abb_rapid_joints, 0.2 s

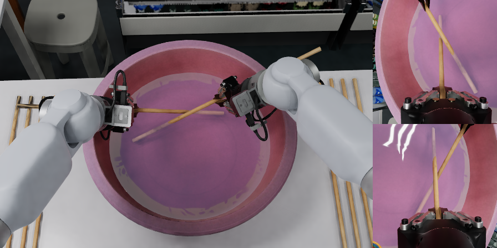R joints 27 72 -79 44 16 8 -41, 758 -61 108, 42 35 -84, 74 40 54, 9. L joints -24 -58 73 -58 -20 7 37, 743 135 110, 48 -30 -82, -84 11 -53, 8. Camera 167 54 1150, 45 -3 -89, -7 -100 0
T_ROB_R: MoveAbsJ [26.6,71.8,-78.8,44.1,16.2,7.6,-40.5], vmax, fine, tool0;
T_ROB_R: g_MoveTo 8.7;
T_ROB_L: MoveAbsJ [-24.4,-58.3,73.3,-57.9,-19.7,7.0,36.9], vmax, fine, tool0;
T_ROB_L: g_MoveTo 8.3;

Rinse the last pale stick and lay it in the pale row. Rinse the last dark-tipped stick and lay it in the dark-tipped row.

T_ROB_R: MoveAbsJ [28.3,66.4,-75.5,52.1,21.3,-1.5,-39.9], vmax, fine, tool0;
T_ROB_R: g_MoveTo 0.0;
T_ROB_L: MoveAbsJ [-24.9,-54.5,68.7,-62.8,-25.3,13.4,33.2], vmax, fine, tool0;
T_ROB_L: g_MoveTo 0.0;
